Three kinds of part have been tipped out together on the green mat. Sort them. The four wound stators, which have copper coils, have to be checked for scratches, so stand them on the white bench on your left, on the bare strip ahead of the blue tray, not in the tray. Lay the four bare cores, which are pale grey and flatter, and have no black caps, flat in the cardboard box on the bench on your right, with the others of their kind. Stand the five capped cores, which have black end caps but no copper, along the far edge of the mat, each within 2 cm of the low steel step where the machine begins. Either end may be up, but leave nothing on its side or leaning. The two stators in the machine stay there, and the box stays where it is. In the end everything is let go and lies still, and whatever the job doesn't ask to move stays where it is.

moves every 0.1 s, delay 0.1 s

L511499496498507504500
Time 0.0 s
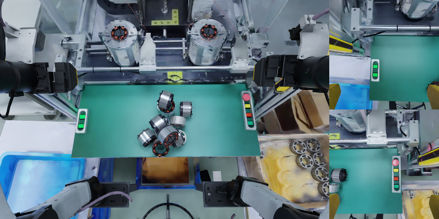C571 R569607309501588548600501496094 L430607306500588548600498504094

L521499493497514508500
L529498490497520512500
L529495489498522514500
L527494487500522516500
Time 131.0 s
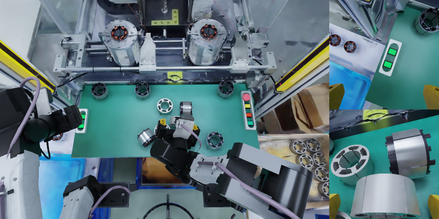C571 R510680301501550586597519488092 L418646291485588546593497536085

R501502499
R501502499
hold
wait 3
R500500500500500500460
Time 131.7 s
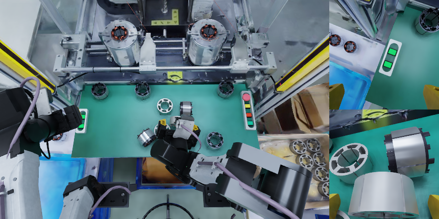C571 R511680301501551586597519488092 L418646291485588546593497536085

R500500500500500500460
R500500500500500500460
R500500500500500500460
R500501500500500500460
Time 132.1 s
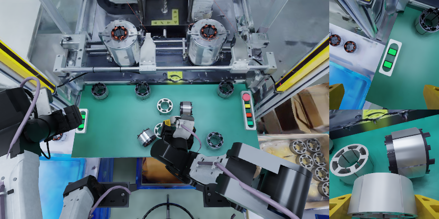C571 R510680301501550586597519488059 L418646291485588546593497536085

R500500500500500500460
R497487501501500502490 L514503503497507500500
R494473503502500505490 L527506505494514500500
R495459503502500505490 L536507507492519501500
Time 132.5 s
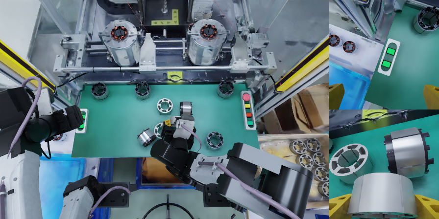C571 R511680300501552586598517488059 L420646292487588545594497533085

R492445505504501508490 L536507508492520502500
R488449509507502510490 L522503505495514502500
R495452507505503512490 L521504504494514503500
R509458500500504510490 L525504505493516504500
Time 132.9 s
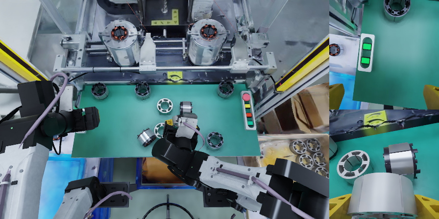C571 R513672298501555584598515489059 L432649294497592540599498513085

R521460495496505510490 L532506507492520505500
R521459496496506513490 L532506507493520505500
R522464496495506513490 L531506506493520506500
R522468496495505513490 L531505506493520506500
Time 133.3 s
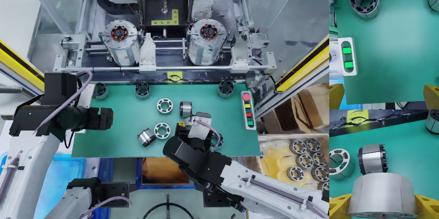C571 R524667294505564577598511484059 L443650296503594533600500492085

R524471496494505512490 L531506506494519507500
R525473496493504510490 L530506506494519507500
R525474499493502510490 L530506506495519508500
R526475502493500509490 L529505506495519508500
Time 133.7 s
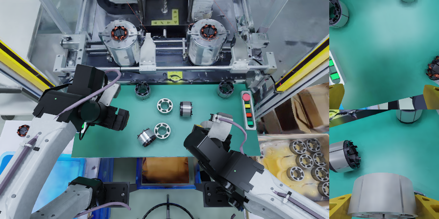C571 R538665289509575566596512473059 L455652298505597525595502470085

R525477505494498508490 L528505506496518508500
R522479506494495507490 L527506506496518508500
R521482508494493506490 L527506505496518509500
R521482509495492506490 L527506505496518509500
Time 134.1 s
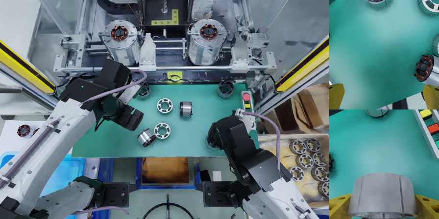C571 R551665287510584553592512463059 L466654299504598518588505452085

R522483511496490506490 L526506506497518509500
R524486512495489505490 L525506506498517508500
R526489512494489504490 L525506505498517508500
R528490513495488504490 L525506505498517509500
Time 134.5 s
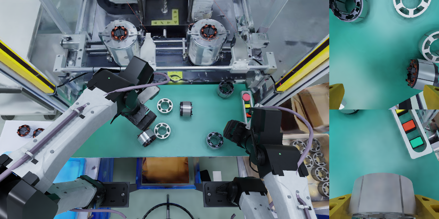C571 R565667286506592538590511459059 L477656301501599514575508435085

R530491512496489504490 L525506505498517509500
R533493510497489503490 L524506505499516509500
R534494508497490502490 L523506505499516509500
R535496506497490501490 L522506505499516509500
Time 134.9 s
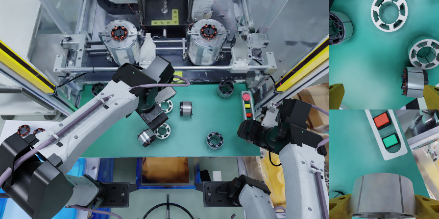C571 R575670285500597525591510459059 L485657303497599512565511424085

R536499503496491501490 L521506505499515509500
R537501500495491500490 L521506505499515508500
R536504497495492500490 L521506505500514508500
R537506494494492499490 L521506505500514508500
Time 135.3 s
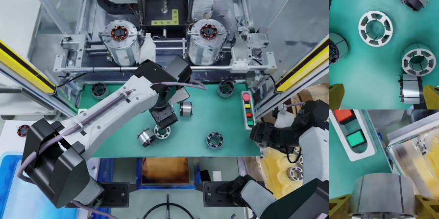C571 R586676281493599511592510462059 L494658304493599511551513415085

R537508490493493499490 L520506504500514509500
R537509488492493498490 L520505505500514508500
R536511485492493498490 L519505505500513508500
R535513483491493497490 L518505505500512508500
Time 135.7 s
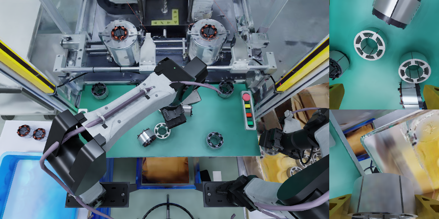C571 R595682274489599498593510464059 L502658305489599511539515409085

R535514481491494497490 L518505504500512508500
R535515480491494497490 L518505504500512508500
R534516479490494496490 L517505505500511508500
R532517477490494496490 L517505505500511508500
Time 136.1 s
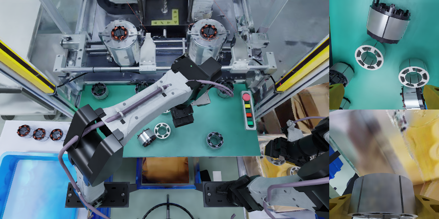C571 R602690265486598485594508466059 L508658307485598512528516405085

R530518476489494497490 L516506505500511508500
R530519474489494497490 L516506504500510508500
R530520473489494497490 L515506504500510507500
R529519472489495497490 L515506504501510507500
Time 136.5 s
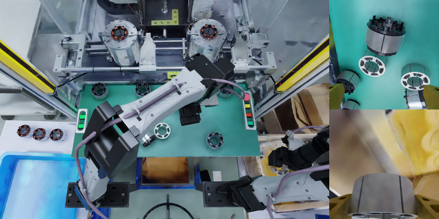C571 R607699256486595474595505469059 L514658308482597512519516403085

R527520471488495497490 L513506504501509507500
R526520471488494497490 L513506503500509507500
R525521470488494498490 L512506503500508507500
R524521469488494498490 L512507503500508507500
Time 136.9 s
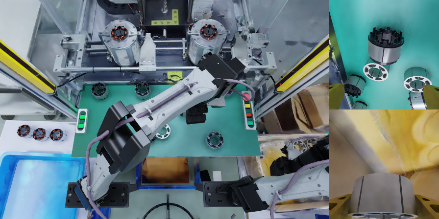C571 R612707248487592464596503472059 L518658309479597514513516402085

R520512479491495498490 L507507502501506506500
R518510481491496498490 L506508502501506505500
R519511483492496497490 L504508502501505505500
R520513482492497497490 L505509502500505506500
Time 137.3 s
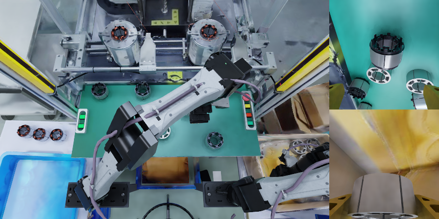C571 R615715240487589455597501475059 L521658310478596515508517402085

R515507486494497498490 L503509501500505506500
R514506491495497497490 L502511501500504505500
R514506495497498497490 L500510501500503504500
R512508496497498497490 L499510501500503504500
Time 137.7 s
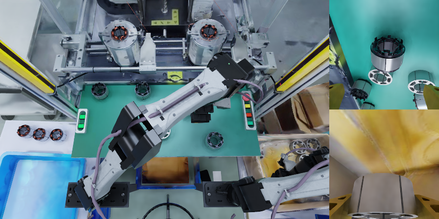C571 R616718237488587452597500476059 L522658310476596515506517402085

R511507496497499498490 L499511500500502504500
R511506496497499497490 L498511500500502504500
R512505497497499497490 L498512500500502504500
R512505497498499497490 L498513500500502504500
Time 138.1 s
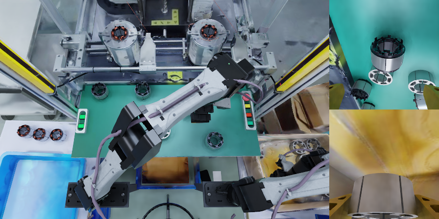C571 R616722236488586451597500477059 L522658310477596515505517402085

R511505497498499497490 L496513499500502505500
R511502497498499497490 L495513499499502505500
R511499497498499498490 L495512499499502505500
R511497498498500497490 L496511499500502505500
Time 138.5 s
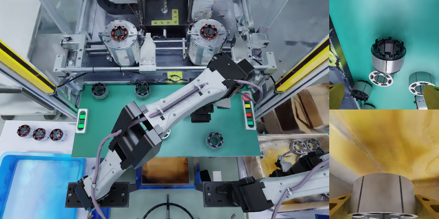C571 R616724236488586451597500477059 L522659310477596516505517402085

R511497498498500497490 L496511499500502505500
R510497498498500497490 L496511499500502505500
R510497498498500497490 L497509499499502504500
R508498498498500498490 L499507499499501503500
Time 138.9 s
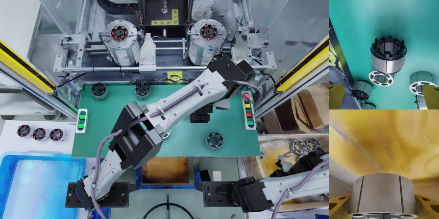C571 R618724236489586451597499477059 L522660311475596516504517402085

R505498498 L500506498
R502499499 L500503498
hold
hold
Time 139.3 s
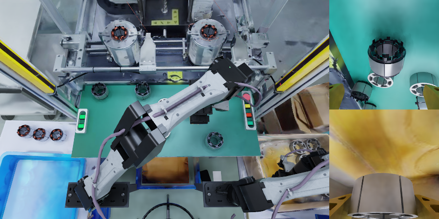C571 R620723236491586450597497478059 L522662310473595516503517401085

hold
hold
R500504501 L498509501500501499506
R500508501 L496520503500502499506
R500511501501500500490 L494523503
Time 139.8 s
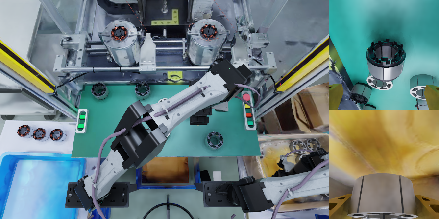C571 R619724235490585449597498478059 L521667310473595515502516401091

R501511502 L494517504
R502507502 L496505505
R503506502502500498490 L496502505502500497500
R503507502 L497502507502500497500
